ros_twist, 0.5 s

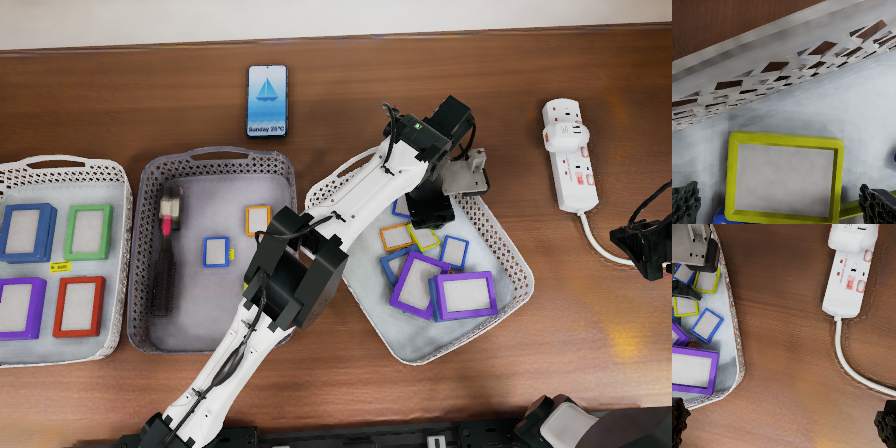R 241 -373 261, 53 23 -82, 25 -96 -11, 88. L 387 -147 22, 2 -27 -96, -99 -10 0, 74. Camera 16 28 905, 36 -1 -93, -4 -100 -1

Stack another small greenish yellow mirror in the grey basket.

right_twist: {linear: {x: 0.000, y: 0.000, z: 0.000}, angular: {x: 0.00, y: 0.00, z: 0.00}}
right_gripper: {position: 0.088}
left_twist: {linear: {x: 0.000, y: -0.001, z: 0.000}, angular: {x: 0.00, y: 0.00, z: 0.00}}
left_gripper: {position: 0.073}
